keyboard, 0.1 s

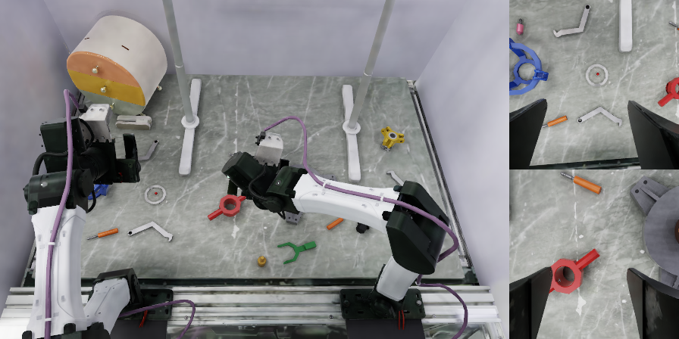R 26 833 451, -10 68 73, 99 17 -3, 82. L -282 714 426, 7 65 75, 100 -7 -4, 90. Camera 954, 3 86 51, 100 -4 0

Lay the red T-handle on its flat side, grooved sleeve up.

R> a7 f5 s5 k1 l1
